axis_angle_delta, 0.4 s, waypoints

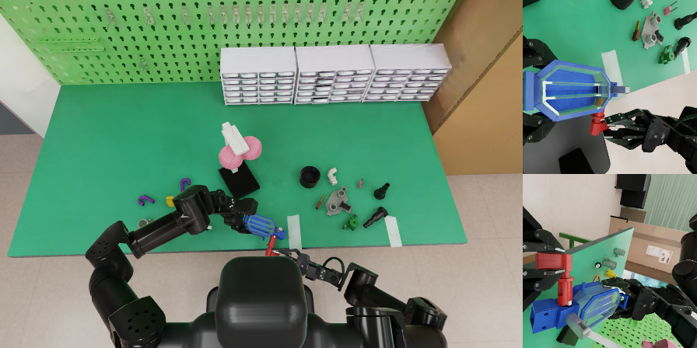R 284 -60 59, 37 91 -18, 91 -32 28, 20. L 391 36 109, -13 -56 -82, -97 23 0, 56. Camera 28 -7 1248, 45 0 -89, 0 -100 0

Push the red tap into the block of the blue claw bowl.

right position: 0.0 0.0 0.2; rotation: 0.19 0.91 0.36 3.9; gripper: 0.7
left position: 0.0 0.1 -0.1; gripper: 4.3
